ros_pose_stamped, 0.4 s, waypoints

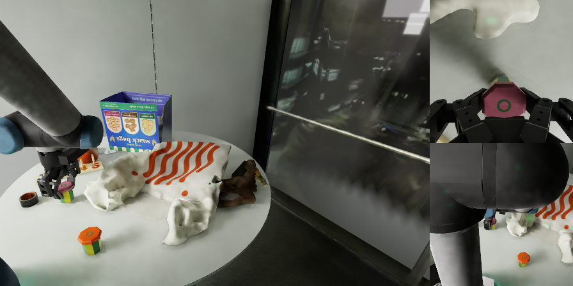R 343 300 41, -1 0 -100, -97 -25 0, 45. Camera -43 -342 518, 84 33 -44, 38 -92 4
pose: {position: {x: 0.3427, y: 0.3004, z: 0.0414}, orientation: {x: 0.790, y: -0.613, z: -0.002, w: 0.001}}
gripper: {position: 0.0449}

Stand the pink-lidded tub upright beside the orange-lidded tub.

pose: {position: {x: 0.3417, y: 0.2997, z: 0.0434}, orientation: {x: 0.790, y: -0.613, z: -0.003, w: 0.003}}
gripper: {position: 0.0034}
